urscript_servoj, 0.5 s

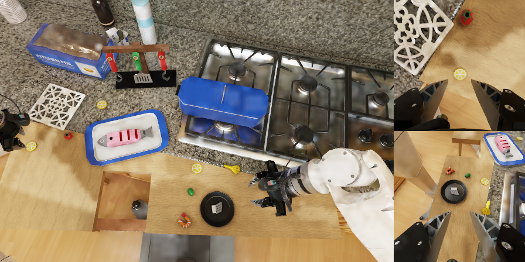R joints 44 -3 -37 -113 36 16 84, 297 -220 113, -7 52 -85, 99 14 1, 42. L joints -27 -39 58 -40 -34 2 -81, 447 569 61, -4 8 -100, -91 -41 0, 50. Camera 174 -56 849, 40 2 -92, 5 -100 0
servoj([0.7737, -0.0596, -0.6519, -1.9674, 0.6339, 0.2814, 1.4678]) # right
rq_move(132) # right
servoj([-0.4768, -0.6783, 1.0068, -0.6958, -0.5923, 0.0348, -1.4119]) # left
rq_move(107) # left

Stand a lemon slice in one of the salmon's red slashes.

servoj([0.7859, -0.0463, -0.6422, -1.9315, 0.6310, 0.2894, 1.4962]) # right
rq_move(130) # right
servoj([-0.4848, -0.6916, 1.0506, -0.6883, -0.6181, 0.0241, -1.4073]) # left
